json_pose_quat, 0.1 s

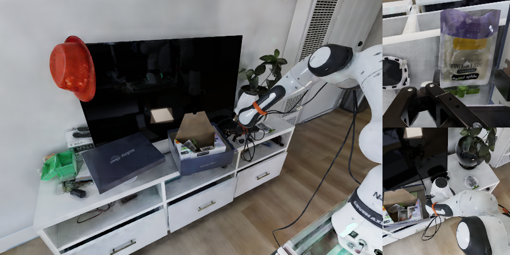R 681 -48 532, 16 16 -97, 10 98 17, 70. Camera -40 615 1229, 74 -40 -53, -47 -88 1
{"arm": {"position": [0.681, -0.048, 0.532], "rotation": [0.077, 0.057, 0.992, 0.083], "gripper": 0.070}}

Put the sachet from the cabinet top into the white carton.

{"arm": {"position": [0.692, -0.045, 0.518], "rotation": [0.090, 0.056, 0.991, 0.081]}}
